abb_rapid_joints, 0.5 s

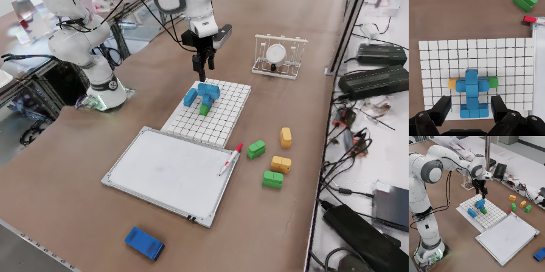R joints -14 -1 24 -129 -2 130 13, 517 90 188, 3 -2 -100, -2 -100 2, 64. Camera 879 -602 722, -34 56 -76, 91 41 -11
MoveAbsJ [-13.7,-1.0,24.1,-129.3,-1.5,129.8,13.3], vmax, fine, tool0;
g_MoveTo 63.6;

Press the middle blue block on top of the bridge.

MoveAbsJ [-13.6,-1.7,23.9,-127.9,0.2,126.1,10.9], vmax, fine, tool0;
g_MoveTo 63.3;
